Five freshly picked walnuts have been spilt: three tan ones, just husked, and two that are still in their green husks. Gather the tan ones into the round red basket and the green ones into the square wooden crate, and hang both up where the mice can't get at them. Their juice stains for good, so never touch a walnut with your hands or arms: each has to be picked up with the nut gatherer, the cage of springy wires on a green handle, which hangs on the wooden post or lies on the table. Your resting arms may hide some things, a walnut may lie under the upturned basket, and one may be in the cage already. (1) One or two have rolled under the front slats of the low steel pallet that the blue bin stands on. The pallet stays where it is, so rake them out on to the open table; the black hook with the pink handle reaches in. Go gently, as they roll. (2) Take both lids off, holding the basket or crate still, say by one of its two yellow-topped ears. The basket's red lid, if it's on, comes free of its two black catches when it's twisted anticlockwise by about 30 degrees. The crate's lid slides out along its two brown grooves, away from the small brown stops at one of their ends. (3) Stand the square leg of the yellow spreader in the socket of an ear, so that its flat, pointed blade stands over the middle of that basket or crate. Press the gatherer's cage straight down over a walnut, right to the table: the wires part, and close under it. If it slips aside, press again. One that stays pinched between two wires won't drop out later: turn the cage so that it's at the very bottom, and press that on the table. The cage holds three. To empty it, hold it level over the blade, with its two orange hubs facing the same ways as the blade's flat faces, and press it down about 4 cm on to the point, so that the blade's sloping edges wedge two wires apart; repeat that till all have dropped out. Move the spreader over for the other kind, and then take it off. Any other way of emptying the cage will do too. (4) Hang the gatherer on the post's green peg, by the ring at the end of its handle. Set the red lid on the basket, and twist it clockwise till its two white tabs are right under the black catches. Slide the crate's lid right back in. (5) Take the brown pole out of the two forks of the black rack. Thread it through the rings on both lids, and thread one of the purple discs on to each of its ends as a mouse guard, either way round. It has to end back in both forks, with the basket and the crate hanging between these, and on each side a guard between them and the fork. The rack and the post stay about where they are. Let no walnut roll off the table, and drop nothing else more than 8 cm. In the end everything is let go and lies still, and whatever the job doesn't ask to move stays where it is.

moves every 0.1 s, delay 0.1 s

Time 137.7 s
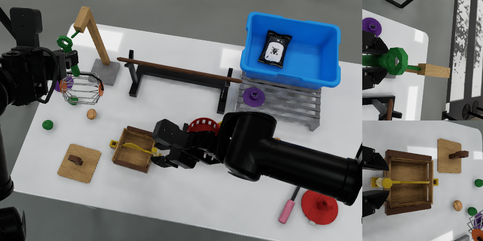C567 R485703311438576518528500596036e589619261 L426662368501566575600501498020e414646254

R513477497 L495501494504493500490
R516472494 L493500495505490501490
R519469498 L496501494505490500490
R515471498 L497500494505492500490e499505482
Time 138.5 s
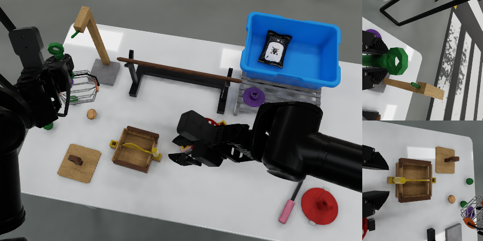C567 R497685308438576518528500596036e603609257 L421662365483557581598501519020e417651242

R504489499 L500501498502497500490
R503492499 L500500498
R503492500 L501501498501499500490e495499496
R502495500 L497500497503495500490e497501492
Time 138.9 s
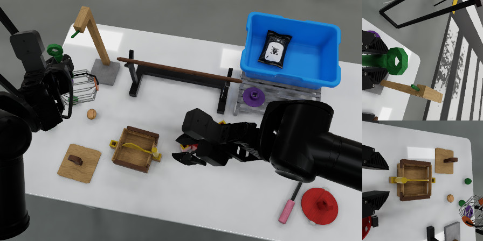C567 R499682307438576518528500596036e605608255 L421662364481555582597501522020e418653239

R500497501 L495501495504492501490
L498502494504492500490
L499501495503494500490
L500501497
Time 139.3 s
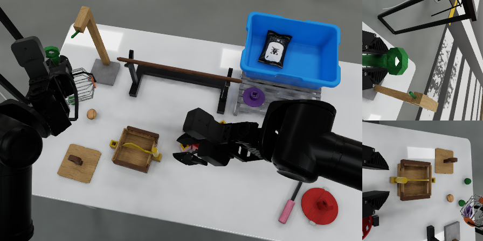C567 R499682307438576518528500596036e606608255 L419662362471550582594500533020e419653236

Le496499499
Le495498500
hold
L500502500
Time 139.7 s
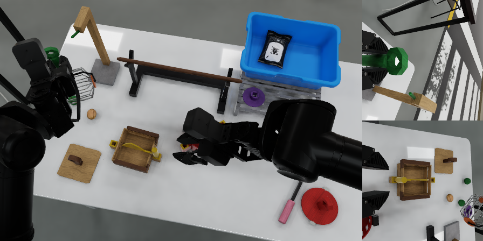C567 R499682307438576518528500596036e606608255 L419662362471549582594500533020e419653235

hold
hold
hold
hold
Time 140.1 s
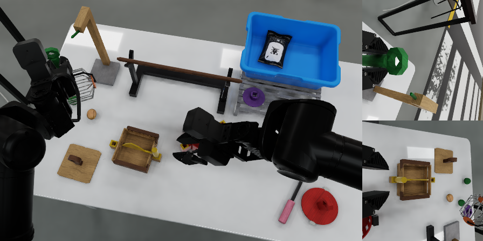C567 R499682307438576518528500596036e606608255 L419662362471550582594500533020e418653235

L488505502
L475509505501501500490
L471514504
L477518502
L489521500
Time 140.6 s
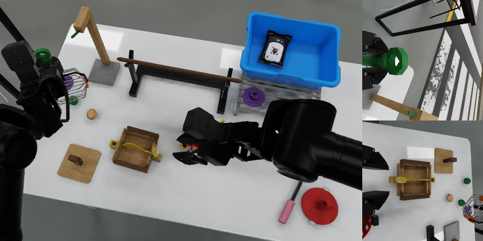C567 R499682307438576518528500596036e606608255 L411667364472549583595499532020e414652233

L495522499
L501524499
L501524499
L501523498
